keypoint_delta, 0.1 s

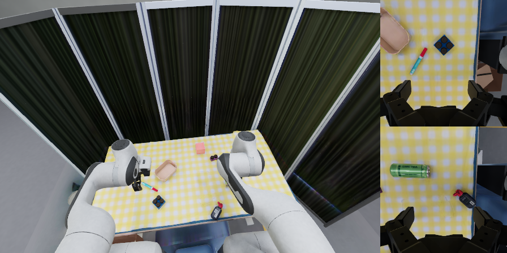R 215 825 422, 0 100 0, 8 0 -100, 85. L -290 818 386, 0 100 0, 9 0 -100, 85. Camera 1138, -2 72 70, 100 3 0

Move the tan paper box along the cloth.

L499509512502499537505500457
